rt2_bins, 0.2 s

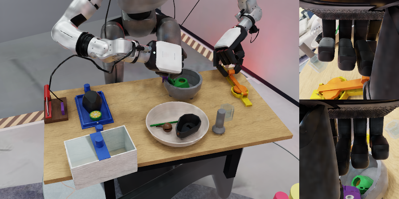R 92 25 320, -76 17 -63, 22 98 -1, 34, tips 5 90 209, -10 172 199, -14 78 131, -32 79 122, -51 87 115. L 68 288 212, 12 12 -99, -12 99 10, 22, tips -57 -97 195, -70 -165 185, -50 -79 119, -66 -78 108, -83 -83 96. Camera 949 -281 874, -76 22 -62, 28 96 0

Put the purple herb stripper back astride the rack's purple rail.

0 125 129 122 128 128 128 148 128 128 128 128 128 128 128 128 128 128 128 128 128 128 128 128 128 128 128 128 128 238 128 128 128 128 128 128 128 128 128 128 128 128 128 128 128
